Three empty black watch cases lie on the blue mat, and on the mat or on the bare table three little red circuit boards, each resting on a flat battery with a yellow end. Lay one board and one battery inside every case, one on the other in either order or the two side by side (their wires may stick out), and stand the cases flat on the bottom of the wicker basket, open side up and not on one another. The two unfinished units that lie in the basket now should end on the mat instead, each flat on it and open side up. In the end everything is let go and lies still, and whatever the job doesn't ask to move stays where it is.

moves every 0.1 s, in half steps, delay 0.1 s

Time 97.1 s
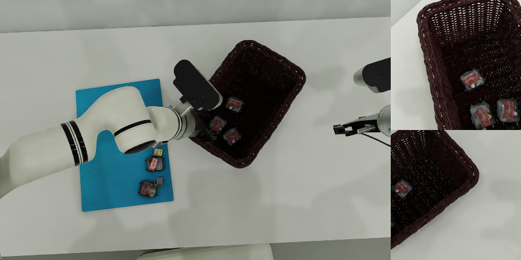C575 R582682303492597524595500531051e625584250 L507698308532591527564500423033e437606265

L520558504497484508468
L526564506497480508487
L524560502497482508500
L522552500498484506500
L518546501498486506500
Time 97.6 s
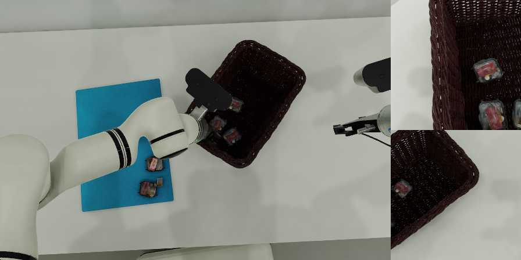C575 R582682303492597524595500531051e625584250 L511713310521593529576503435000e450613265

L516538501498490506500
L514530497498492504500
L512524497500494502500
L508520499500494500500
L506516500
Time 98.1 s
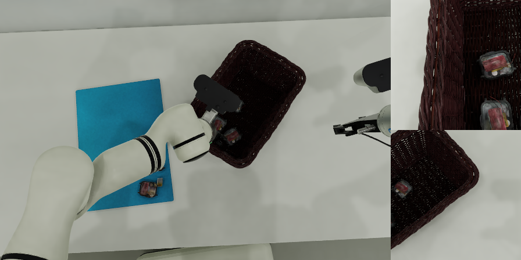C575 R582682303492597524595500531051e625584250 L512721311515594530581505442000e460618262

L506514502500496502500
L506510500
L508510497
L504512498
L504510498
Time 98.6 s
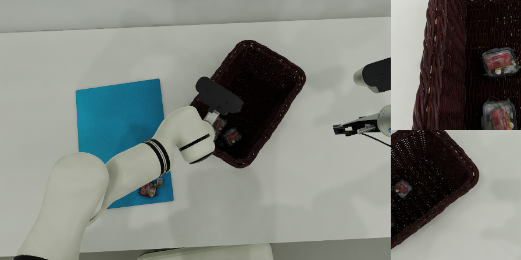C575 R582682303492597524595500531051e625584250 L513724312513594530582507443000e463620261

L504506498
L504502498
hold
hold
hold
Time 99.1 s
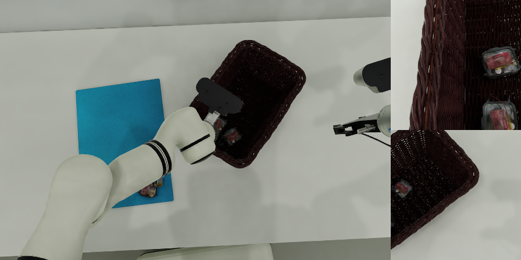C575 R582682303492597524595500531051e625584250 L513724312514594530582506443000e464621260

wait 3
L502500502
L504498504
L503498506
L503498506
L503498506
L503498506
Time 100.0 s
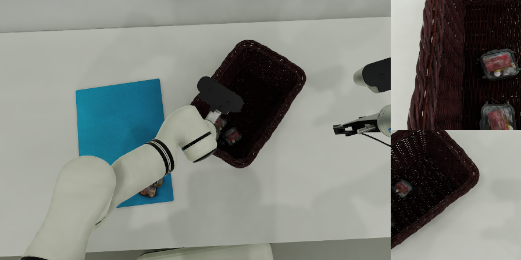C575 R582682303492597524595500531051e625584250 L514724312514595530582506444000e466621260

L503498506
L505500506
L504500504
hold
hold
